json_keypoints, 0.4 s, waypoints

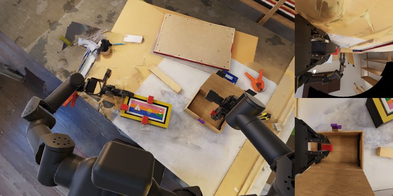R 465 -351 60, 1 0 -100, 97 -26 1, 30. L 390 135 60, 14 -98 -14, 2 -14 99, 57. Camera 158 -38 957, 27 9 -96, 36 -93 1
{"right": {"points": [464.4, -350.6, 180.0, 441.2, -344.3, 59.9, 489.1, -357.1, 60.2]}, "left": {"points": [372.6, 253.0, 77.4, 390.6, 130.1, 98.2, 389.1, 140.8, 22.4]}}

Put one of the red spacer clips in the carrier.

{"right": {"points": [464.9, -349.6, 173.3, 456.1, -346.9, 53.2, 475.4, -352.1, 53.4]}, "left": {"points": [372.7, 252.9, 77.5, 390.3, 132.9, 78.1, 389.6, 137.8, 43.0]}}
